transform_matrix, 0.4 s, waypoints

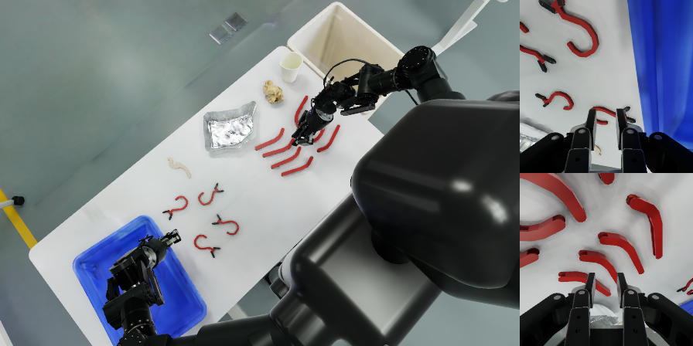R 331 -199 64, 15 48 -86, -68 69 26, 29. L 357 318 92, 22 -40 -89, 34 88 -32, 23. Camera 112 169 1121, 19 -18 -96, -67 -74 0
right matrix: -0.720 -0.677 0.152 0.331 -0.546 0.688 0.479 -0.199 -0.428 0.262 -0.865 0.064; gripper: 0.029
left matrix: -0.915 0.342 0.215 0.357 0.237 0.885 -0.402 0.318 -0.328 -0.316 -0.890 0.092; gripper: 0.023

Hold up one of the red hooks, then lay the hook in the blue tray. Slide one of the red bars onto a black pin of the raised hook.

right matrix: -0.461 -0.887 0.023 0.305 -0.857 0.452 0.250 -0.197 -0.232 0.096 -0.968 0.052
left matrix: -0.766 0.642 0.021 0.340 0.619 0.747 -0.241 0.309 -0.171 -0.172 -0.970 0.075; gripper: 0.022
